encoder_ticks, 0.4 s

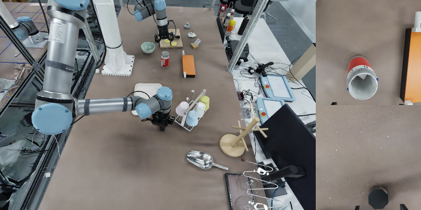R joints 59 -99 101 -65 126 -216, 419 -627 77, 0 0 -100, -97 25 0, 61. L joints -28 -137 -106 -81 -101 197, 409 11 209, 18 -14 -97, 98 1 18, 87. Camera 413 -1138 1000, -3 58 -81, 100 6 0
2720,917,3195,1312,3486,-408,61,1731,490,843,1125,895,4291,87

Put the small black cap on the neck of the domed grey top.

2668,939,3105,1412,3461,-352,62,1731,490,843,1125,895,4291,88
